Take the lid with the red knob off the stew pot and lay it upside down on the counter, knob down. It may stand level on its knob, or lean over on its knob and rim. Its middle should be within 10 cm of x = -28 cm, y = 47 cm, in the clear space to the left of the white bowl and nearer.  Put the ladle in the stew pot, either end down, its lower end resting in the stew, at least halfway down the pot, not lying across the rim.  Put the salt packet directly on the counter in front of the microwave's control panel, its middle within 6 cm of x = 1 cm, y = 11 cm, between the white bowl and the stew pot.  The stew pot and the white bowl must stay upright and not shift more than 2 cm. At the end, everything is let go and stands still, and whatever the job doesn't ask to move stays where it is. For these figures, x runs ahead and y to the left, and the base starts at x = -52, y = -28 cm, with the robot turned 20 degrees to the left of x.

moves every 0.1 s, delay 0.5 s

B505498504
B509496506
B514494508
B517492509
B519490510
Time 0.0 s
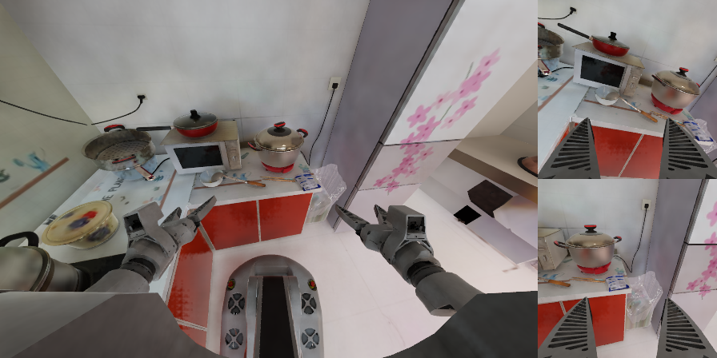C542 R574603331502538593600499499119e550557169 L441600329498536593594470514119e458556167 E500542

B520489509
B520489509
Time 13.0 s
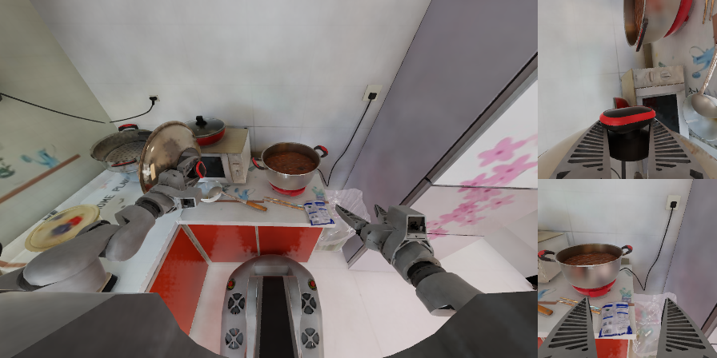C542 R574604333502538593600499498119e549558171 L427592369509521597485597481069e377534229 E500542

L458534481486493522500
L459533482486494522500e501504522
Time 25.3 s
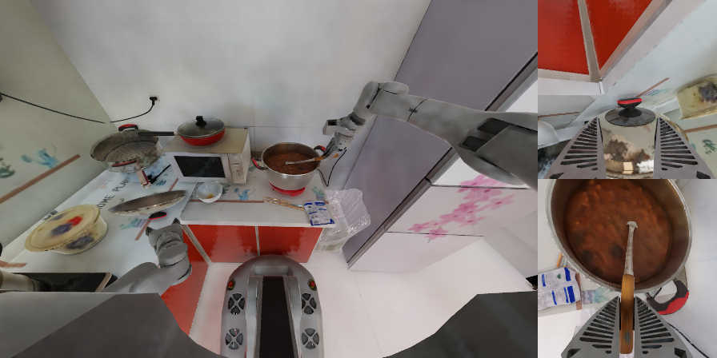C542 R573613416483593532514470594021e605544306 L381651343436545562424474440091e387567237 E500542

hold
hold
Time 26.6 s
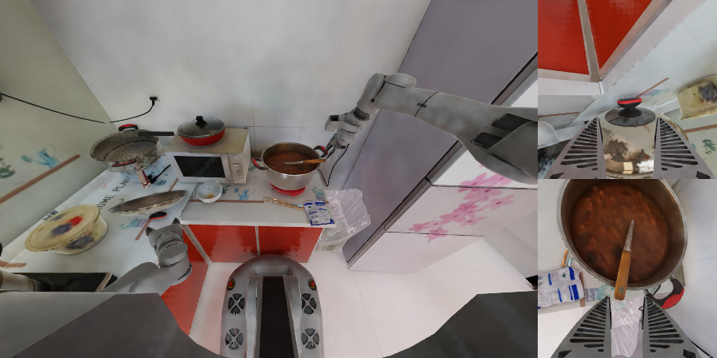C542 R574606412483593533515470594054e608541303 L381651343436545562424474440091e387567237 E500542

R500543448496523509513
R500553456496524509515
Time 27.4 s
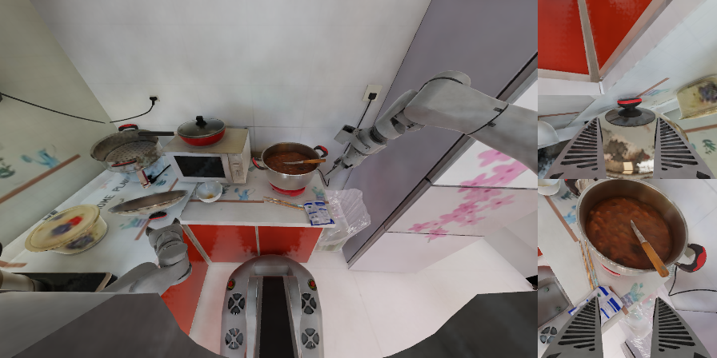C542 R570611384478588542565481573093e623548282 L381651343436545562424474440091e387567237 E500542

R492573476500531511508e476549449
R492561476499523509508
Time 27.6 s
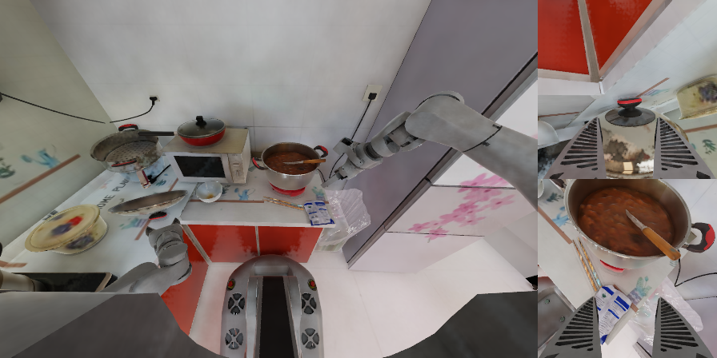C542 R569621381480587545576484564100e621557278 L381651343436545562424474440091e387567237 E500542

R492543484499517508505
R496528490500512505500
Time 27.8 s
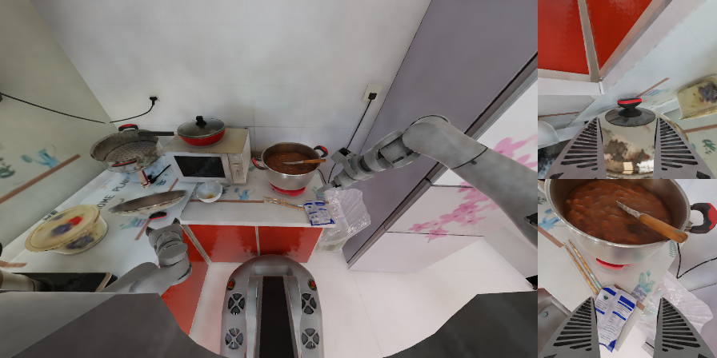C542 R568630379483585549585487552106e617566273 L381651343436545562424474440091e387567237 E500542

R497519493500508503500
R499510495500504501500
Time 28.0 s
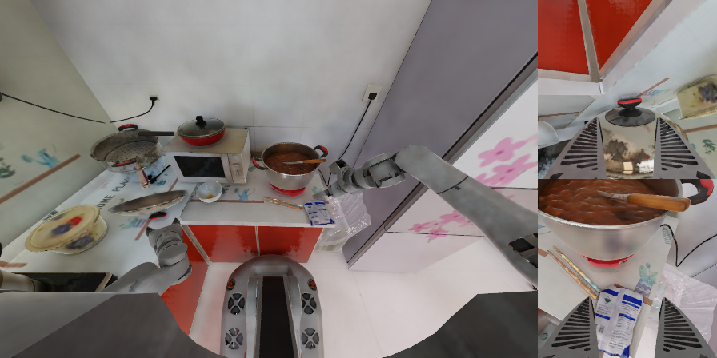C542 R567642377488583554594493532112e613576265 L381651343436545562424474440091e387567237 E500542

R500505496
R500504496
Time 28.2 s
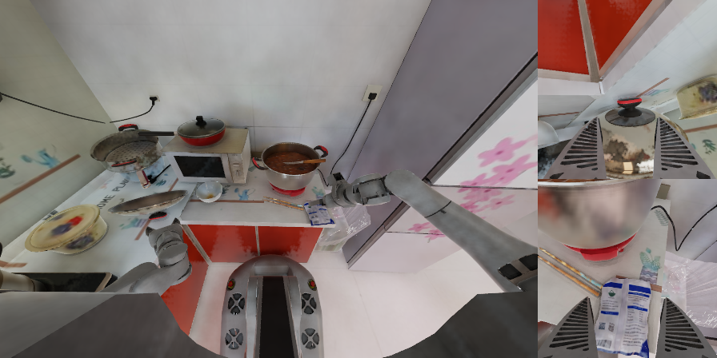C542 R565652374491582556598499518116e609583258 L381651343436545562424474440091e387567237 E500542

R500503497
R500503497
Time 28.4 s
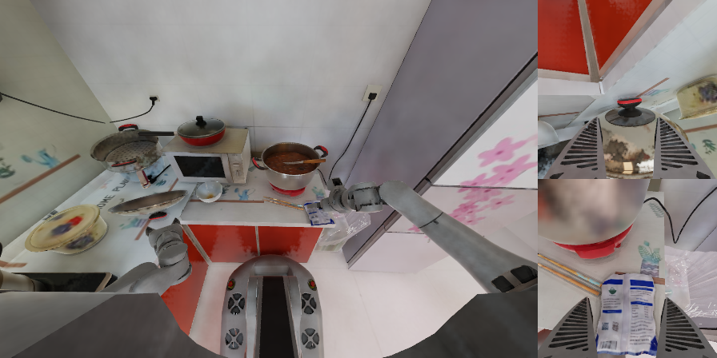C542 R565656373493582557599502511117e607586254 L381651343436545562424474440091e387567237 E500542

R500503497
R500502497
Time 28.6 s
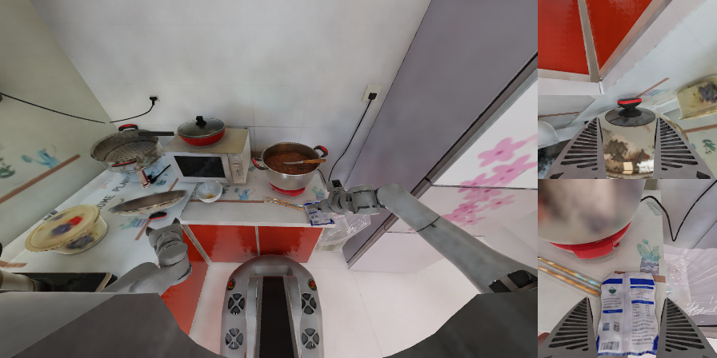C542 R565658373493582558600502508117e606587253 L381651343436545562424474440091e387567237 E500542

R500501498
hold
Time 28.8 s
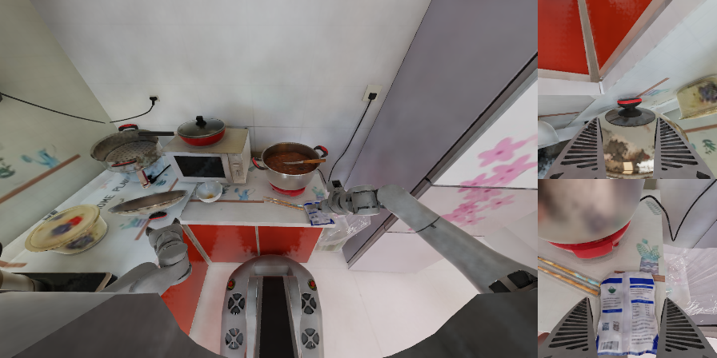C542 R565658373494582558600502508117e605587253 L381651343436545562424474440091e387567237 E500542

hold
hold
R500508499
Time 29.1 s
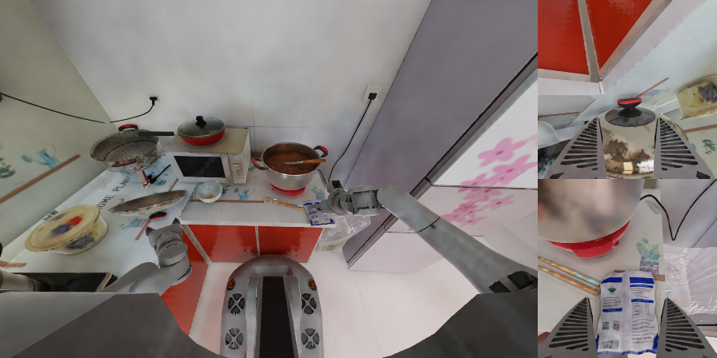C542 R565658373494582557600502508117e605587253 L381651343436545562424474440091e387567237 E500542

R501516499
R500520498
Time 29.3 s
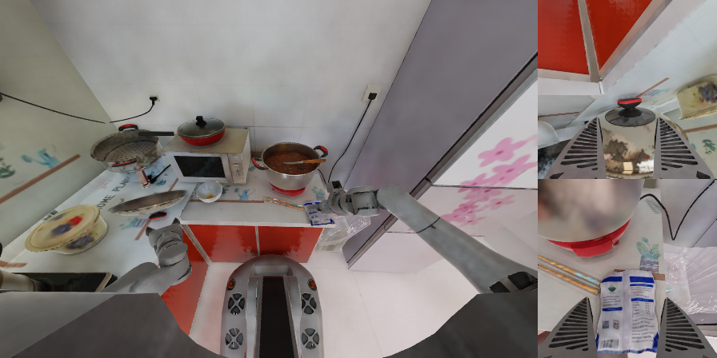C542 R565658372494582557600502508117e605587253 L381651343436545562424474440091e387567237 E500542

R500519498
R499517499
R499515499
R498512500
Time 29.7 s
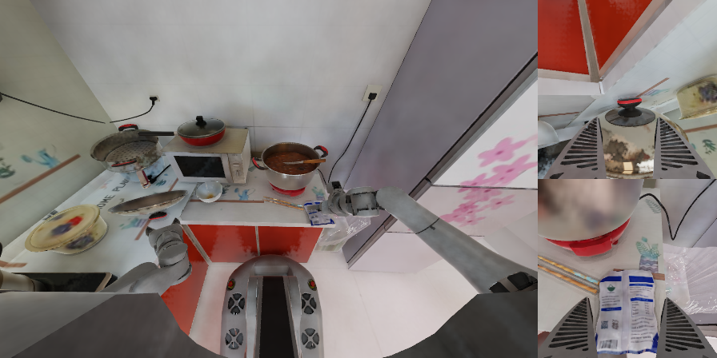C542 R565660372494582557600501508117e605587252 L381651343436545562424474440091e387567237 E500542

R498510500
R499506500
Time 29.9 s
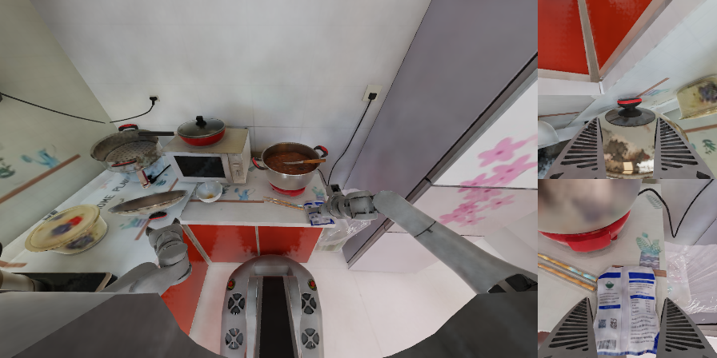C542 R565664372494582557600501508117e605587251 L381651343436545562424474440091e387567237 E500542

hold
R499500500500500501460
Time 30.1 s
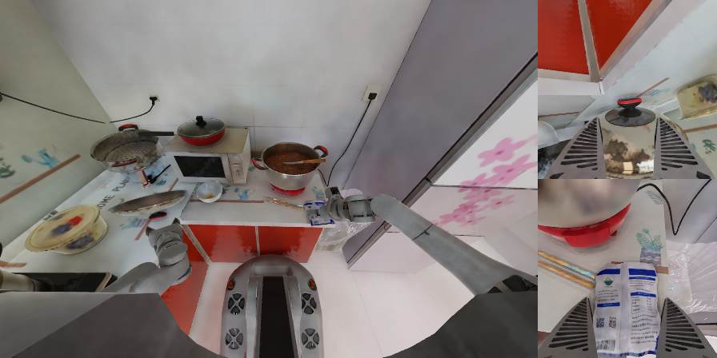C542 R566667372494582557600501508117e605588251 L381651343436545562424474440091e387567237 E500542

R499500500500500501460
R499500501500500500460
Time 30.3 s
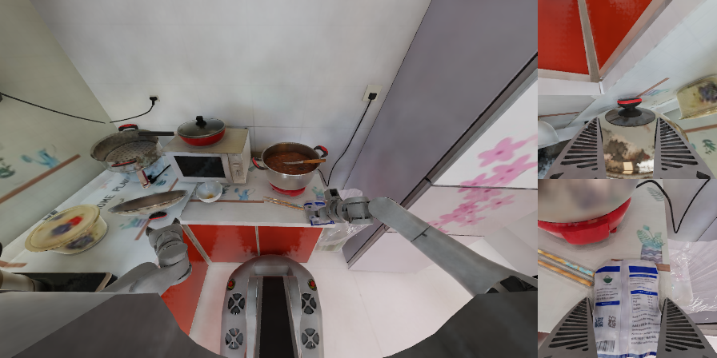C542 R565669372494582557600501508117e604588250 L381651343436545562424474440091e387567237 E500542

R499500500500499500460
R500500500500500500460
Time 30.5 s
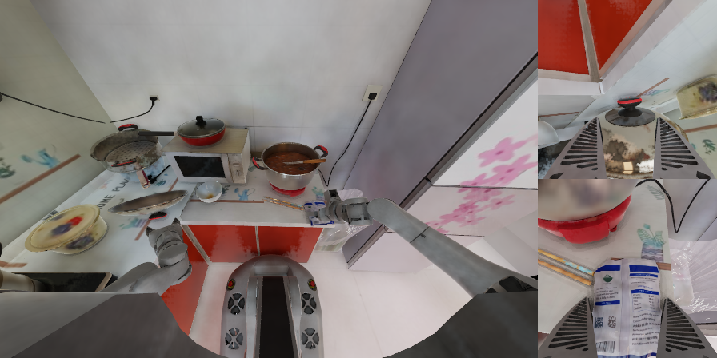C542 R565670372494582557600502508118e604588250 L381651343436545562424474440091e387567237 E500542

Re496503500
hold
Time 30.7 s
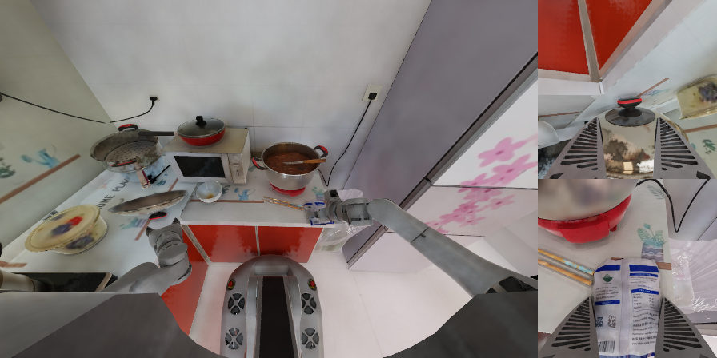C542 R565670372494582557600502508109e604588250 L381651343436545562424474440091e387567237 E500542

hold
hold
